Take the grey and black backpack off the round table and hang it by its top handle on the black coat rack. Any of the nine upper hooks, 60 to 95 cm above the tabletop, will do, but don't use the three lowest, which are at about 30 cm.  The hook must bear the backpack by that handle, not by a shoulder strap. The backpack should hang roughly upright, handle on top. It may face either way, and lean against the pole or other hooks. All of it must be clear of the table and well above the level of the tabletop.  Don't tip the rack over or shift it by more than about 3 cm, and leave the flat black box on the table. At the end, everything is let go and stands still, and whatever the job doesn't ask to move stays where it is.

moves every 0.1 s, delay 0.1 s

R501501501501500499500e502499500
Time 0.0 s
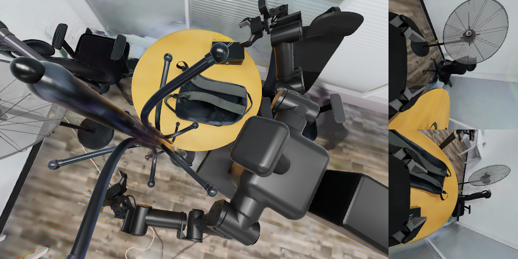C581 R553678404417556500501501600107e622688338 L386712226443528577580499560107e502699171

R505505503503500496500e506497499
R511511505505499492500e513494498
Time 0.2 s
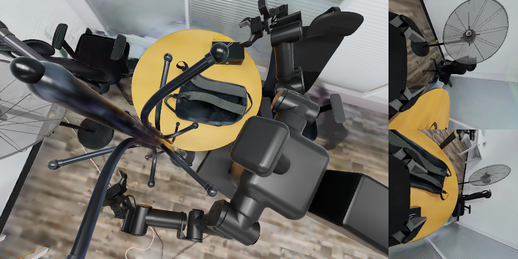C581 R554678405418557501501499600107e623688338 L386712226443528577580499560107e502699171

R517517508508499489500e519491497
R522521511510498485500e525487496
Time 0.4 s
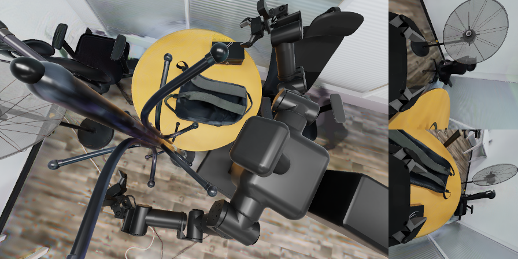C581 R557681407422563504500493600107e626686337 L386712226443528577580499560107e502699171

R526524511512496482500e529482497
R528525512514493479500e531477497
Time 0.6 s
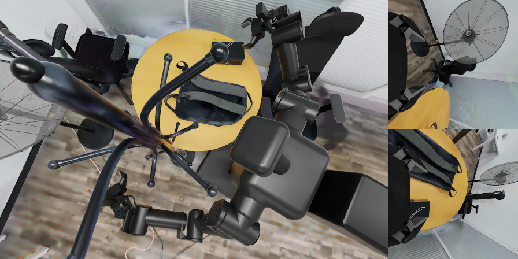C581 R561685409430571508496484599107e631683337 L386712226443528577580499560107e502699171

R529526510514491478500e532473498
R527526509514488477500e531468499
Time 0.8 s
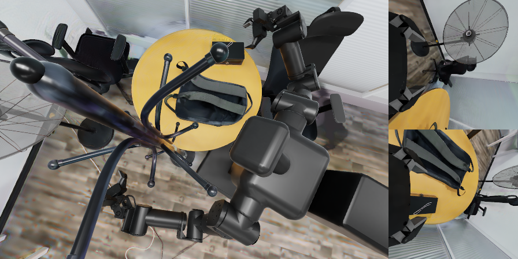C581 R567690411441579512486475596107e637678336 L386712226443528577580499560107e502699171

R525527505514484476500e529464501
R521528501514480476500e526461503
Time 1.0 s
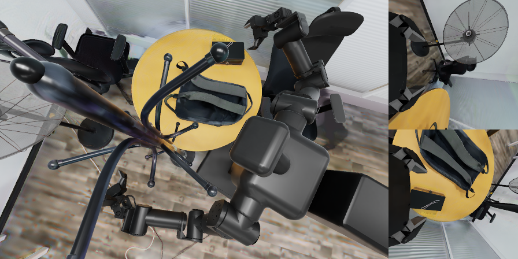C581 R571695413452586516471468590107e643671337 L386712226443528577580499560107e502699171

R517530496511477477500e521459505
R514533490508474478500e516458508
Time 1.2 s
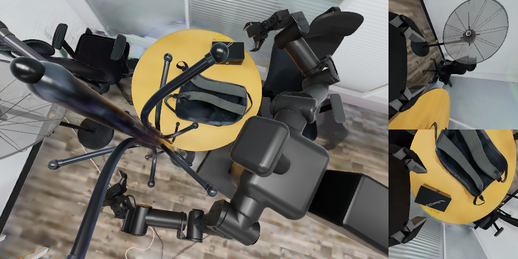C581 R574700413463591517452465581107e647663338 L386712226443528577580499560107e502699171

R510536483506471480500e510458510
R508540474502469481500e505460512
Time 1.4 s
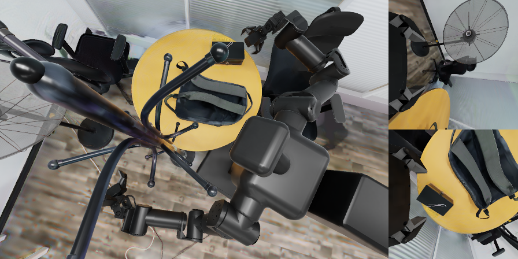C581 R575707410472595516432469567107e649655339 L386712226443528577580499560107e502699171

R508544466498469483500e499463514
R509545458495469486500e494467515
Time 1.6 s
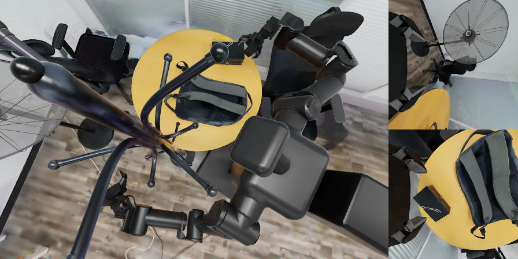C581 R576715403480597510416477549107e649648342 L386712226443528577580499560107e502699171

R513545451491469488500e491471516
R516543445488471489500e488477516
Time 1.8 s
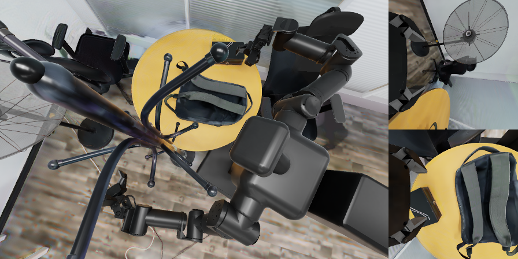C581 R578723394486599501406486530107e648642345 L386712226443528577580499560107e502699171

R519539442486473490500e486482516
R521533440484476492500e485487515
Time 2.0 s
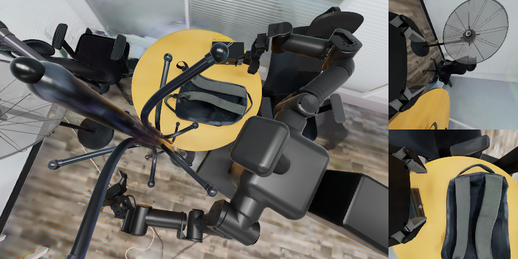C581 R581731382493599490401494512107e645639348 L386712226443528577580499560107e502699171

R524527442483479494500e485491514
R524522446483483495500e486494512
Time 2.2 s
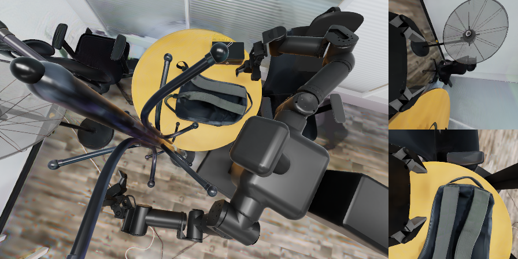C581 R585736371499597477400498497107e642637351 L386712226443528577580499560107e502699171

R523516453485486495500e488497510
R519511461487489497500e490499507
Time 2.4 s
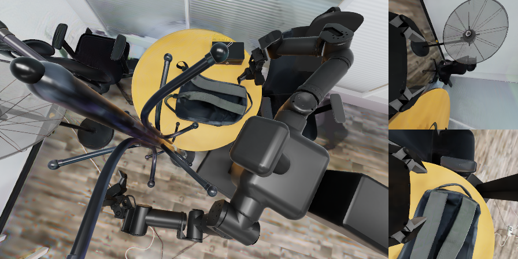C581 R590739361505594467401501486107e640636353 L386712226443528577580499560107e502699171

R514507471491492498500e493500505
R510504484495496498500e496500503
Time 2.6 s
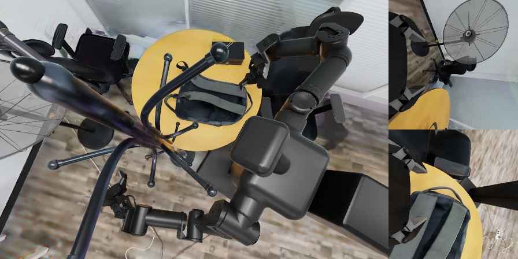C581 R593741355508592461402501481107e639636354 L386712226443528577580499560107e502699171

R504501493497498499500e498500501
R500500498
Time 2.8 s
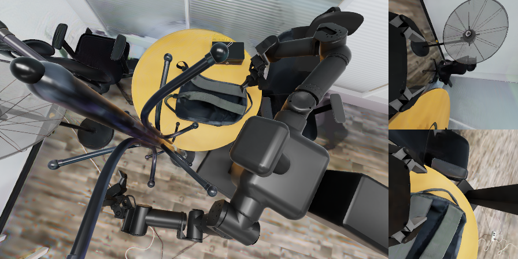C581 R594741353510591459402501479107e638636354 L386712226443528577580499560107e502699171

hold
hold
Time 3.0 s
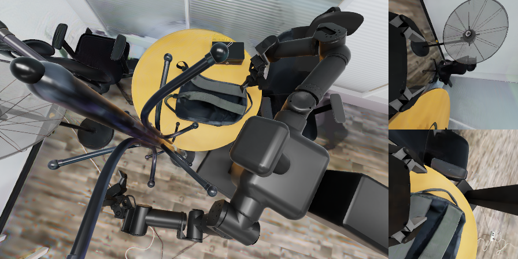C581 R594741353510591459402501479107e638636354 L386712226443528577580499560107e502699171

hold
hold
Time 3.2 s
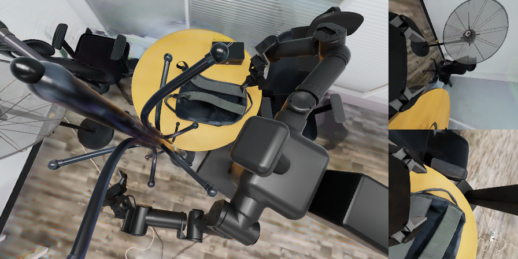C581 R594741353510591459402501479107e638636355 L386712226443528577580499560107e502699171

hold
hold
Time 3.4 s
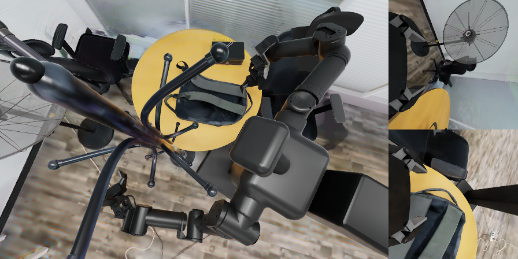C581 R594741353510591459402501479107e638636355 L386712226443528577580499560107e502699171

hold
hold
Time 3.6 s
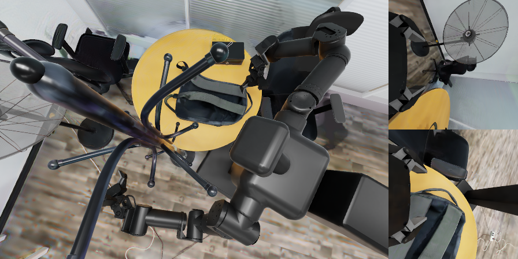C581 R594741353510591459402501479107e638636355 L386712226443528577580499560107e502699171

hold
hold
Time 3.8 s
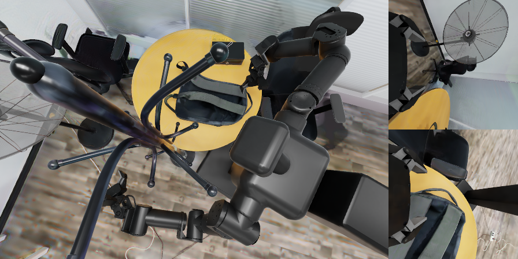C581 R594741353510591459402501479107e638636355 L386712226443528577580499560107e502699171

hold
hold
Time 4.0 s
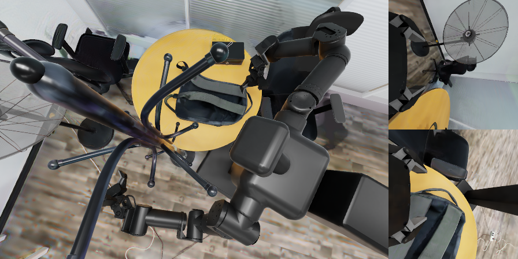C581 R594741353510591459402501479107e638636355 L386712226443528577580499560107e502699171

hold
hold
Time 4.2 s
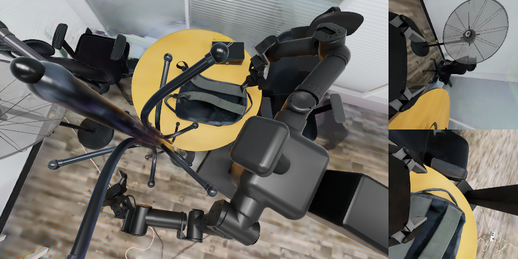C581 R594741353510591459402501479107e638636355 L386712226443528577580499560107e502699171

hold
hold
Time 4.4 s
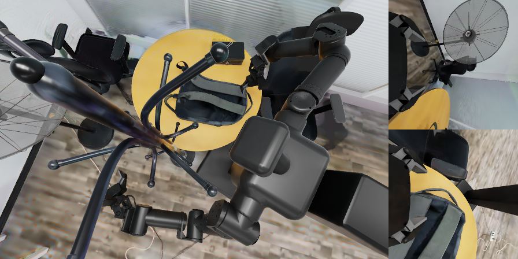C581 R594741353510591459402501479107e638636355 L386712226443528577580499560107e502699171

hold
hold
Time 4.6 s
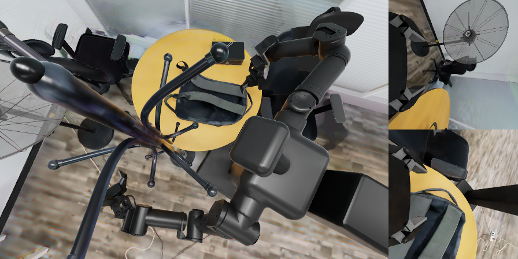C581 R594741353510591459402501479107e638636355 L386712226443528577580499560107e502699171

hold
hold
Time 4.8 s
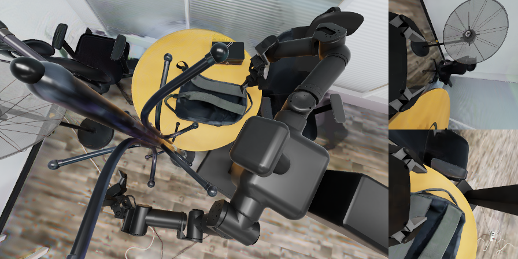C581 R594741353510591459402501479107e638636355 L386712226443528577580499560107e502699171

hold
hold
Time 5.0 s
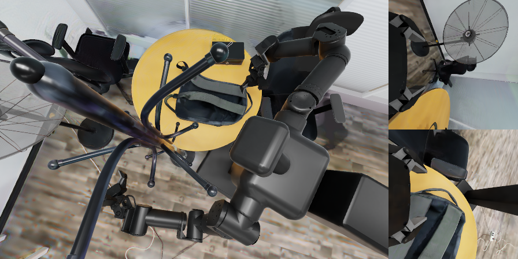C581 R594741353510591459402501479107e638636355 L386712226443528577580499560107e502699171

hold
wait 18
R505502498501500500460
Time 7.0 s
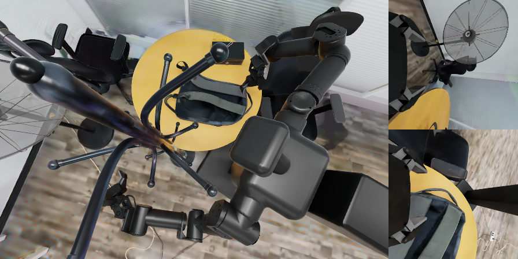C581 R594741353510591459402501479107e638636354 L386712226443528577580499560107e502699171

R511505497501501500460
R512505496500501500460
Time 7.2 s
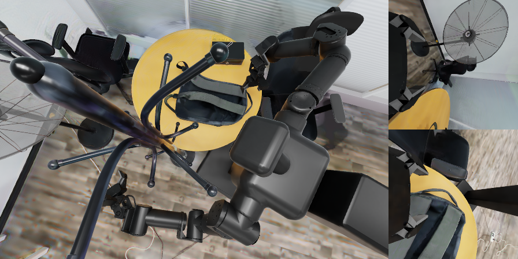C581 R595742353510591460402501479079e638636354 L386712226443528577580499560107e502699171

R512506496500501500460
R511508495500501500460
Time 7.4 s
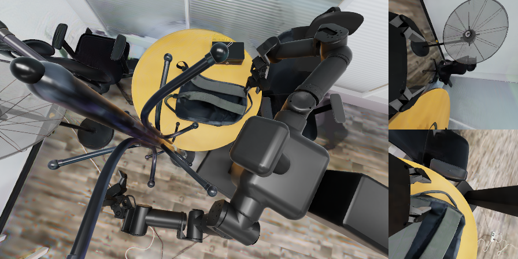C581 R597743352509591460402501479055e639636353 L386712226443528577580499560107e502699171

R509506496500501500466
R506507495500500500482
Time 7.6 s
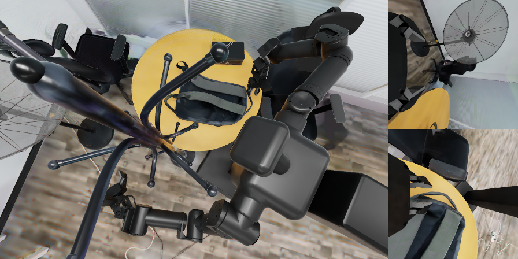C581 R598744351509591460402501480028e640636353 L386712226443528577580499560107e502699171

R505510495500500500493
R505512493
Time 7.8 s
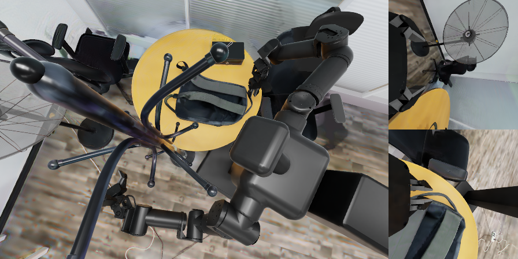C581 R599746351508591460402500480022e640636353 L386712226443528577580499560107e502699171

R503512494
R503511494
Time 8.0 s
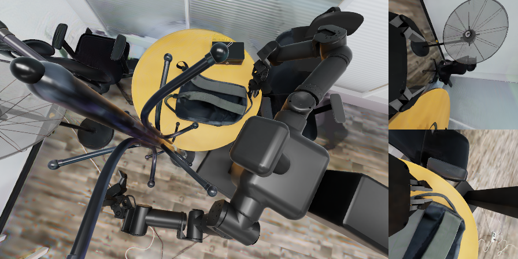C581 R600748350508591460402500480022e639636354 L386712226443528577580499560107e502699171

R502510495
R503510495
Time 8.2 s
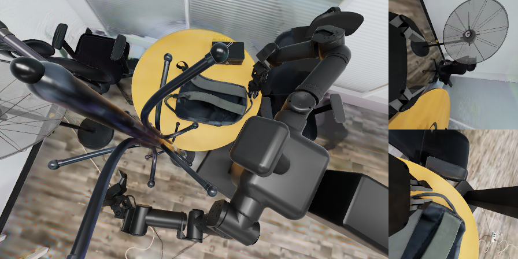C581 R600750349509591460402500480022e638637354 L386712226443528577580499560107e502699171

R502509496
R503507497
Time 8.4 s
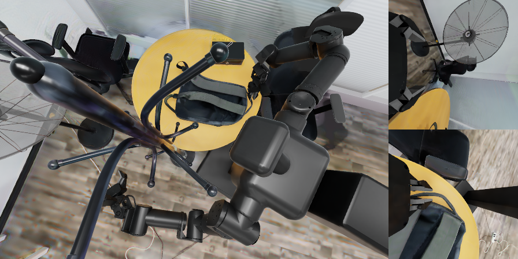C581 R600752348509591460402500480022e637637355 L386712226443528577580499560107e502699171

R502506497
R502506497
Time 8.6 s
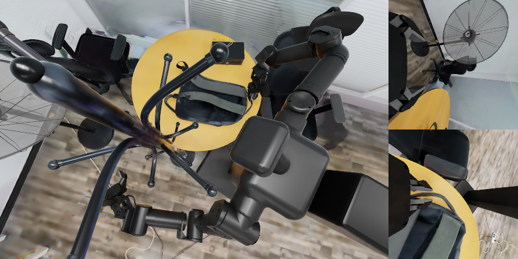C581 R600753347509591460402500480022e637637355 L386712226443528577580499560107e502699171

R502506497
R502505497
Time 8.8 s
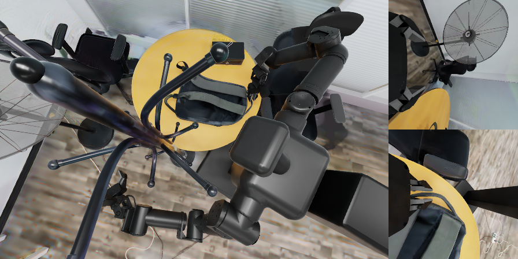C581 R600754347509591460402500480022e636638355 L386712226443528577580499560107e502699171

R502505498
R502505498
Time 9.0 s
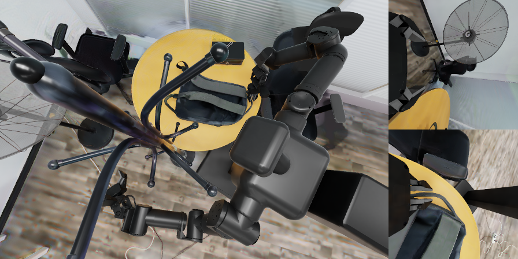C581 R600755347509591460402500480022e636638356 L386712226443528577580499560107e502699171

R502505498
R502505497
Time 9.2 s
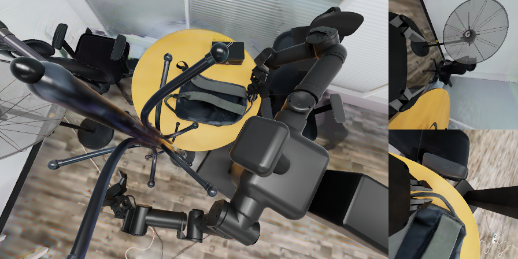C581 R600756346509591460402500480022e636638356 L386712226443528577580499560107e502699171

R502505497
R502505497
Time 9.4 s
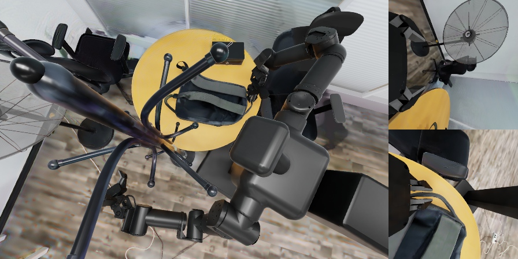C581 R600757346509591460402500480022e635638356 L386712226443528577580499560107e502699171

R502505497
R502505498
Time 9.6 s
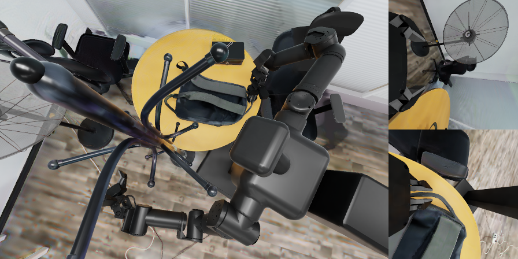C581 R600757345509591460402500480022e635639356 L386712226443528577580499560107e502699171

R502505498
R502504498
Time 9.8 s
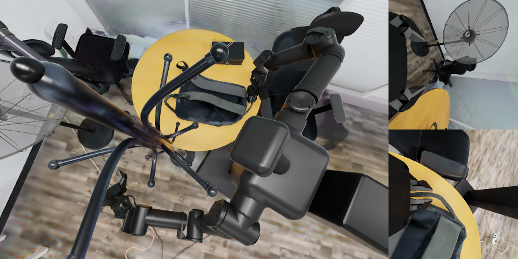C581 R600758345509591460402500480022e634639357 L386712226443528577580499560107e502699171

R502503499500500499478
R501501500500500500478
